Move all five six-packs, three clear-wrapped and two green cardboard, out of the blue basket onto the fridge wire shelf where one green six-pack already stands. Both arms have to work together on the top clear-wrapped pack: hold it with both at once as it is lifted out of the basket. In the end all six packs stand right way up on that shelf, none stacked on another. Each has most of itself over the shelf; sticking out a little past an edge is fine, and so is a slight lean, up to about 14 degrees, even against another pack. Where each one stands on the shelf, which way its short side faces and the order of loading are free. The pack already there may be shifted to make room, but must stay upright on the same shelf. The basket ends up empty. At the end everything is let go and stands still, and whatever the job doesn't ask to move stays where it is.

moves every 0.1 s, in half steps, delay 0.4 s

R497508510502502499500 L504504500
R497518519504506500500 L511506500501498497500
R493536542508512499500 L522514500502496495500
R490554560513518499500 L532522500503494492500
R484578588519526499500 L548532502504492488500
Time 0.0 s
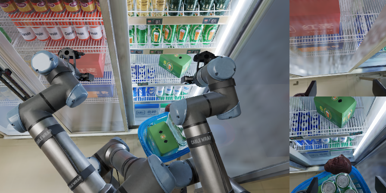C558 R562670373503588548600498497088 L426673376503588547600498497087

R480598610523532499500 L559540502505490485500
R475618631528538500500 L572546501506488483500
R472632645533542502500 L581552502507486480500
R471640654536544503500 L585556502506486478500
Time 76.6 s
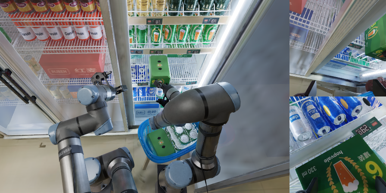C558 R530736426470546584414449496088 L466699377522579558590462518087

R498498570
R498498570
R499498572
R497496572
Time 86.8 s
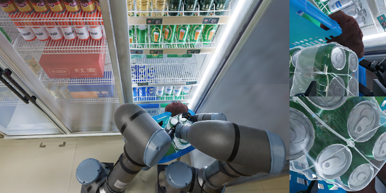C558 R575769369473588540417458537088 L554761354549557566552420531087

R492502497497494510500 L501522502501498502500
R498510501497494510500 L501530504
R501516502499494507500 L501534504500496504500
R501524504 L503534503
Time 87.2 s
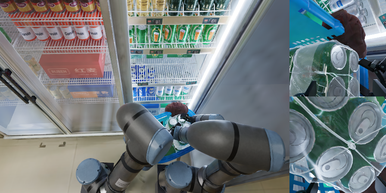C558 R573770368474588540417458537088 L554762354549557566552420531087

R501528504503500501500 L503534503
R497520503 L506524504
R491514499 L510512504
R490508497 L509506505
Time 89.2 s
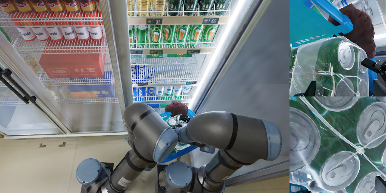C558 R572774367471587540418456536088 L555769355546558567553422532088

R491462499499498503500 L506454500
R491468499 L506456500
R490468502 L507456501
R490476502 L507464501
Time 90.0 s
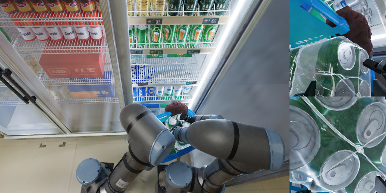C558 R572770367471587539418456536088 L556766355545559567554422533088

R491496499 L507486501
R491498499 L507488501
R491498499 L507488501
R491498499 L507488501
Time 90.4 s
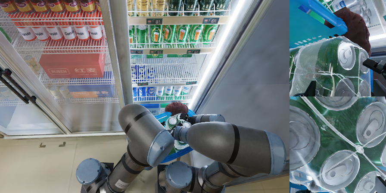C558 R572769367471587539418456536088 L556765355545559567554422533088

R491498499 L507488501
R489486500 L507476501
R489474500 L507464501
R489454500 L508444503
R489438500499496503500 L507426501
R489416500 L508404503503502497500
R489400500 L508388503
R489390500498496505500 L507380501506502500500
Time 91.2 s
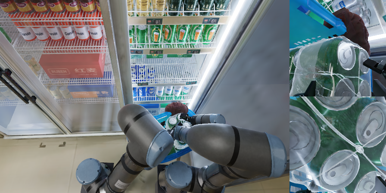C558 R572768367471587540418456536088 L556764355545559567554422533088

R488388498499496507500 L507378501507502501500
R487394499502496510500 L507386501509500505500
R487402501504494511500 L508394503509498507500
R484412504505494513500 L504406509510498509500
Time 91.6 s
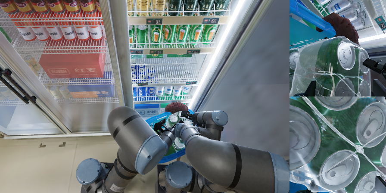C558 R572759367471587539417456536088 L556755355545559567554422532088

R480420510505494513500 L502414514510498509500
R474430517505496513500 L495424524509498507500
R471438525505498513500 L489432530509500507500
R469450530504500511500 L485442536509502505500
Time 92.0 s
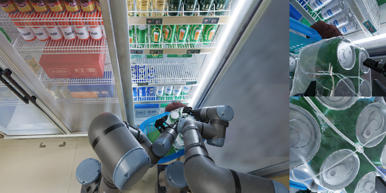C558 R571747367468587539418455535088 L556743355543559568556423531088

R466458533504502509500 L482452540508502503500
R464466534504502509500 L480458541505504502500
R467472531503502507500 L484466535504504500500
R468474532503502507500 L484468535504504500500
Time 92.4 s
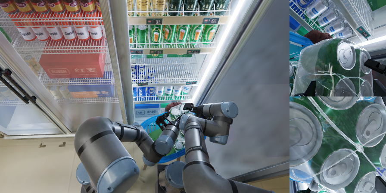C558 R570739369465585540419451533088 L555735358540559571560425529088

R468478532503500507500 L484472535504506500500
R467478535503502507500 L482472535504506500500
R468480532502500506500 L482474531504506500500
R468480532502502506500 L481476533504504500500
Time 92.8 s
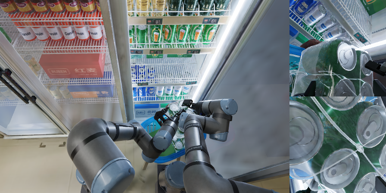C558 R568735372463583542421449533088 L552732362539558571562426527088

R468482532502502506500 L481476533504504500500
R469482534502502506500 L482478535503506501500
R471484531 L484480530
R470482532502502506500 L482480531503506501500
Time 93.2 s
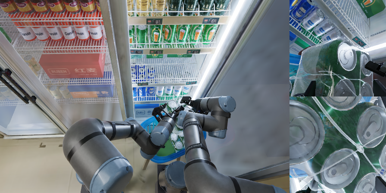C558 R565733377463582543422447534088 L549729366539558572563427525088

R470482534504502505500 L482480531503506501500
R469480534504502505500 L479478534504506500500
R471482531 L483480528
R471482531 L484480530
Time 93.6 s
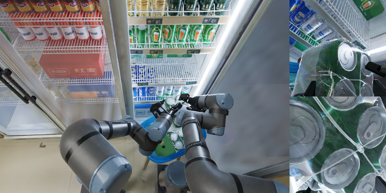C558 R562731380462581544424446535088 L546728371539558571565427524088

R470482534504502505500 L482480531504504500500
R469480534504502505500 L482480535
R473484528 L485482528
R473482530 L486482529503504501500
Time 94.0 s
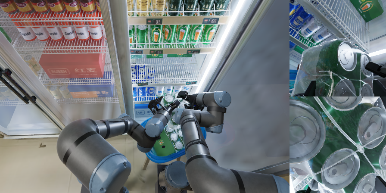C558 R560730384462581545425445536088 L543726374540558571566428522088

R471482531503502503500 L485480532
R470480534503502503500 L484478535503506501500
R469478534504504505500 L483478537503506501500
R467478537504504505500 L482478540505506502500
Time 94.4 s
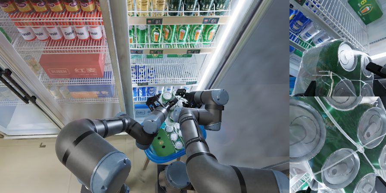C558 R558729387462580546426444536088 L541725378540558571567428521088

R467478535504504505500 L483478537505506502500
R466478538504502505500 L481478538505506502500
R466478538504502505500 L481476538504506500500
R467478535506502504500 L483476537504504500500
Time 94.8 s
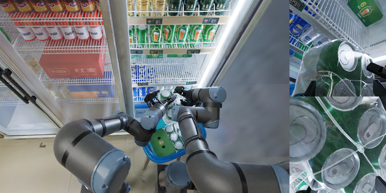C558 R555728391462579548427443537088 L538724382540558571568429520088

R467478535506502504500 L483476537504504500500
R465478536506502504500 L483476537504504500500
R468478532 L486478534504504500500
R466478533503502503500 L484478535504506500500
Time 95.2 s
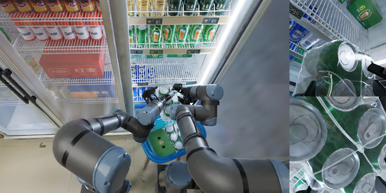C558 R553726394462579549428442538088 L535723386540558571569430518088

R466478533503502503500 L484478535503506501500
R468480532 L487478531503506501500
R468478532504502505500 L485478532503506501500
R466478533506502504500 L486478534505506502500
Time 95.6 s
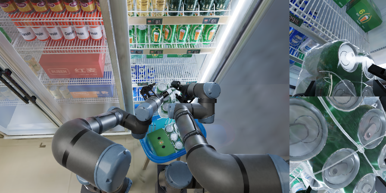C558 R550724398463577551429441538088 L532721391540558571570431517088

R469480530506502504500 L488480529504504500500
R468478532506502504500 L487480531504504500500
R466478533506502504500 L485480532504504500500
R471480529 L490480528
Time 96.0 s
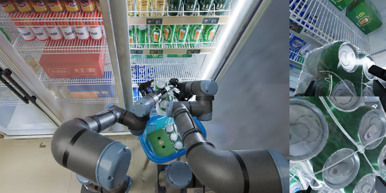C558 R547723402463577552430440539088 L529720395540558571572432515088

R469480530 L489480530503506501500
R468478532504500505500 L487480531503506503500
R470480527 L491482525503504501500
R469478530504500505500 L490482528504504500500
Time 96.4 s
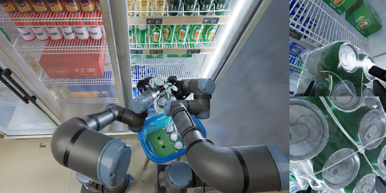C558 R545722405464576554431439540088 L527718399540558571572433514088

R468478532506502504500 L489482530504504500500
R472480526 L493484525504504500500
R471480529505500502500 L492484527504504500500
R469480530505500502500 L490484530503504503500
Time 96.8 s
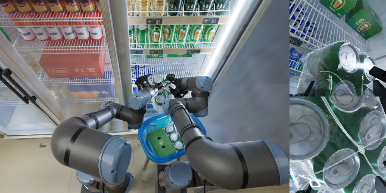C558 R542720409464575555432438540088 L525717403540558571574434513088

R469480534506500504500 L490484534503504503500
R467480537506500504500 L489486537503504503500
R468480539508500503500 L490488539505502502500
R469480541508500503500 L490488541506502504500
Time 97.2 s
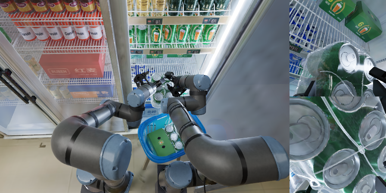C558 R541719411464574557433437540088 L523716406540557572574434512088

R472482542509498505500 L493490542506500504500
R474482543509498505500 L495490541506500504500
R476484542509496505500 L498492542506498504500
R476486542509494505500 L499494541506498504500
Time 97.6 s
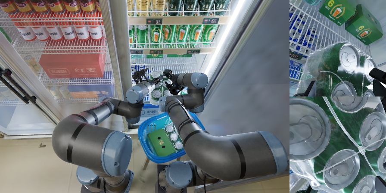C558 R538718415465573558434437540088 L520715411539557572576435511088

R478486541509494505500 L501496540507496506500
R480488541509494505500 L503496540507496506500
R482488540509494505500 L505498539507496506500
R481488538509494505500 L506498536506496504500
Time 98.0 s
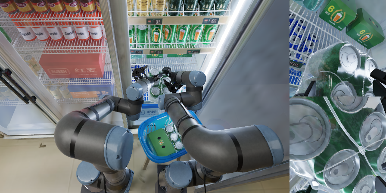C558 R537718420465572560434435539088 L519715416537557574577437510088

R482488540510494504500 L507498538506496504500
R482488540510494504500 L507498538506496504500
R480488542510494504500 L508498540506496504500
R479488545510494504500 L506498543507496506500
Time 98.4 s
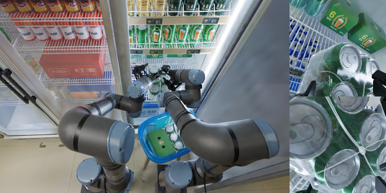C558 R536718424463570561435434537088 L518715421534556575578439511088

R479488545510494504500 L507498545507494506500
R480488536509494505500 L508496536506496504500
R481488538509494505500 L509496537506496504500
R481488538509492505500 L509496537506496504500
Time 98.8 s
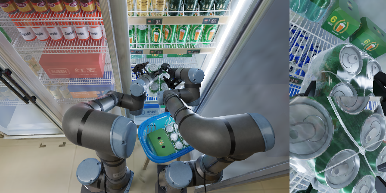C558 R535718429462568563435432534088 L517716426530556578580441512088

R480488541509492505500 L508496542508496503500
R480488541509492505500 L509496539508498503500
R478488541509492505500 L508498540507498501500
R479490543509494505500 L509498539507498501500
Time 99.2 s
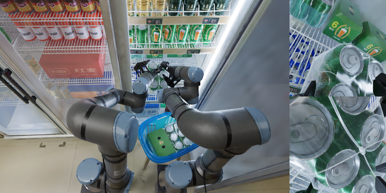C558 R535718434461566565435431531088 L517716432526555579581443514088

R478490541509494505500 L509498539507498501500
R479488539509494505500 L509498537507498501500
R480488532508494503500 L510496530
R482490529508494503500 L511496528504498500500
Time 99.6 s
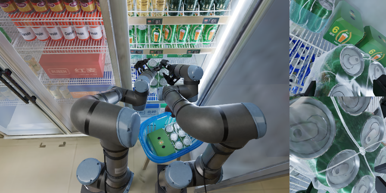C558 R534718439459564566435429529088 L516717437522554581582444515088

R481490527506494504500 L510498524
R481492527506494504500 L510498524504500500500
R482492525506494504500 L509500522
R482492525506494504500 L510500520506500500500
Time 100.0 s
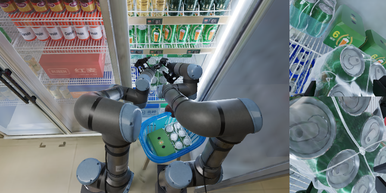C558 R534718443458562567436428526088 L516717442520552583582445515088

R483492522506494504500 L510500520
R482492520505494502500 L509498518
R481492518503494503500 L509498516
R483492516503494503500 L509498511
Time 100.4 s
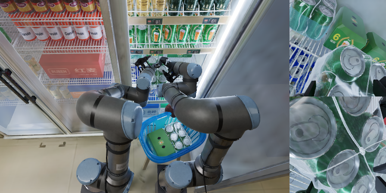C558 R533719446458561567436427525088 L515718445518552584582445516088

R484494513503494503500 L508500510
R485496510503496503500 L507502508
R484498509 L509502505504502499500
R486498508 L509502505
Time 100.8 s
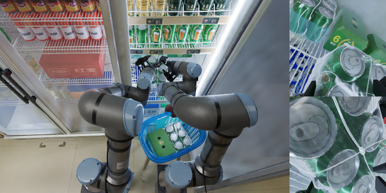C558 R533719449457560568436427524088 L515718447518550585582445516088

R485498506 L510500504
R484498509 L509500505
R484498509 L508500503
R483498507 L509500505
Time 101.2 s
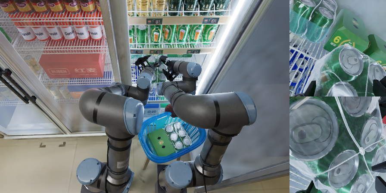C558 R533720450456559568436427523088 L515719448517550585582445516088

R485498506 L510500504
R485498506 L511500506
R485498506 L510498504503502497500
R485500506 L510500504
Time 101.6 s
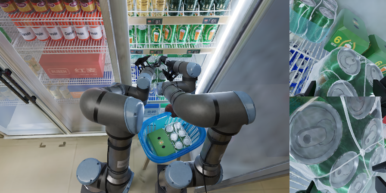C558 R533721451456559568436426523088 L515720449517550585582445516088

R485500506 L510500504
R485500506 L510500503
R484500504 L512498502
R484498504 L511496500
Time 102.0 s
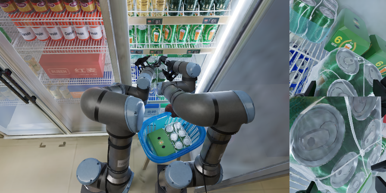C558 R533721452456559568436426523088 L515721450517550585582445516088

R486498502 L511494500
R485496500 L510494498
R485496500 L510494498
R485496500 L510494498
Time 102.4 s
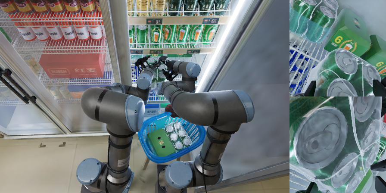C558 R533722452456559568436426523088 L515721450517549585582444516088

R485496500 L510494498
R485496500 L510494498
R485496500 L510494498
R485496500 L510494498
R485496500 L510494498
R485496500 L510494498
R494492496 L501496493
R503488492 L493496488
R510484477 L492492471
R516478459 L495488455
R521472429 L495480424
R522472400501498497500 L498476399
R522474373505492491500 L495470364
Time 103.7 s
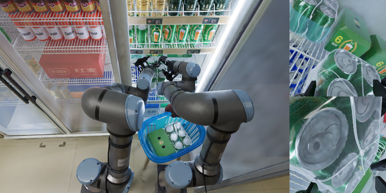C558 R533722452456559568436426523088 L515722450518549585581444515088

R521478354511486485500 L488464337497500503500
R519490370523470471500 L466462335493502505500
R517502392534458461500 L448460340488504507500
R517514424543446450500 L431464360483506507500
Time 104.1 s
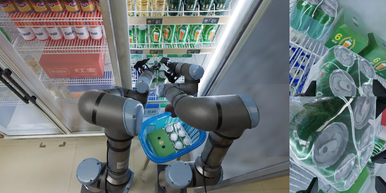C558 R535719445455558568436426522088 L514720442519549585581444514087

R517522450548440444500 L420466377481506507500
R515528468553438438500 L414470393481506507500
R514530481554436437500 L413472401481506507500
R514534488556436436500 L411472409481508507500
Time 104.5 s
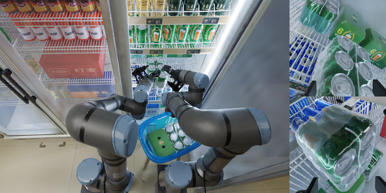C558 R537717430455558567429430513088 L512716425518550584582445515087

R514536492558436436500 L410472411480508508500
R513536495558436436500 L409472414480508508500
R514538497560438435500 L410472416479508506500
R514538498561438437500 L411472417481508506500
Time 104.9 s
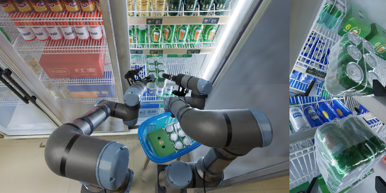C558 R539721424451556567415453477088 L501711410519558579584449517087

R514538498561438437500 L411474417481508506500
R513536499561440437500 L412474417481508506500
R513536499561440437500 L412474417481508506500
R513536499563440438500 L412474417481510506500
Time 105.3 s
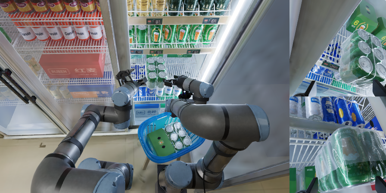C558 R541724424448553567416481450088 L492708401519564574586453518087

R513536499563440438500 L412472417481510506500
R508532503562444440500 L417470423483510505500
R501530508557448444500 L423472427483508505500
R481520518544462460500 L444480447488506503500
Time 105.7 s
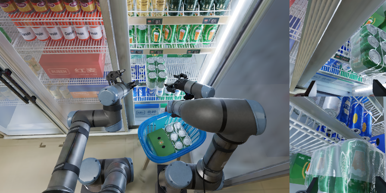C558 R543730423445551566434522428088 L480704390520572567588457519087

R464512529530476473500 L464486465492504501500
R457506532518486486500 L481492480
R453502534510494492500 L490496491
R456500531505496496500 L496496495
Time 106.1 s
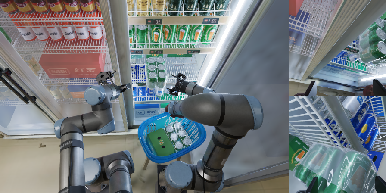C558 R544734424442548565461554425088 L470701381521577560590461519087

R460498529 L497498497
R461498526
R463498526
R459496527
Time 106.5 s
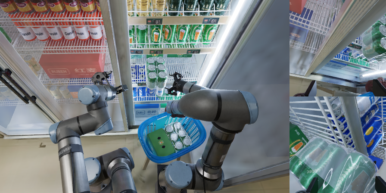C558 R540735426440547565471563428088 L467700378522579558590462519087

R456496529
R451494533500496500500
R445494535
R441494537
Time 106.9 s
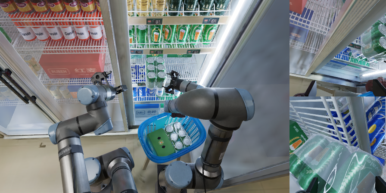C558 R535736430441547565472564428088 L466699377522579558590462518087

R440494537501496502500
R438494540
R438494540503496501500
R438494540502496499500
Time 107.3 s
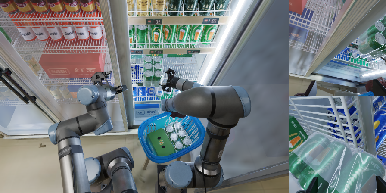C558 R530735433440548564473564428088 L466699377522579558590462518087

R438494540502494499500
R438494538
R438494538
R438494538
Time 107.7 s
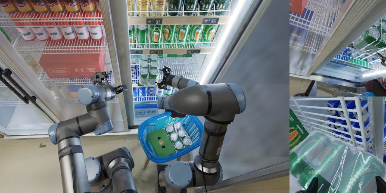C558 R523735438439547564474564428088 L466699377522579558590462518087

R438494538500496500500
R438494540
R438494540500494500500
R440494539
